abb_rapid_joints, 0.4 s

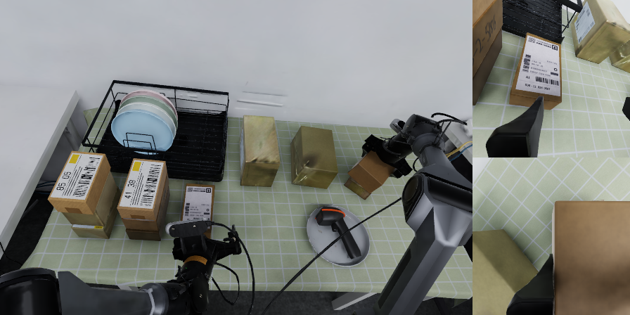R joints -29 129 -106 2 55 23, 446 -553 122, 27 -11 -96, -79 -59 -15, 83. L joints -68 110 -48 -76 -41 10, 268 -40 110, 75 -30 -58, -10 -93 35, 99. Camera 0 4 765, 60 -16 -79, -12 -99 11
T_ROB_R: MoveAbsJ [-29.4,128.9,-105.5,1.5,55.5,23.4], vmax, fine, tool0;
T_ROB_R: g_MoveTo 82.6;
T_ROB_L: MoveAbsJ [-68.2,109.6,-48.0,-75.9,-40.6,9.9], vmax, fine, tool0;
T_ROB_L: g_MoveTo 98.8;

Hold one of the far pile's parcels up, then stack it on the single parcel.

T_ROB_R: MoveAbsJ [-32.6,117.2,-88.5,21.5,50.9,15.8], vmax, fine, tool0;
T_ROB_R: g_MoveTo 42.2;
T_ROB_L: MoveAbsJ [-60.6,103.3,-53.8,-74.8,-19.9,4.3], vmax, fine, tool0;
T_ROB_L: g_MoveTo 99.8;
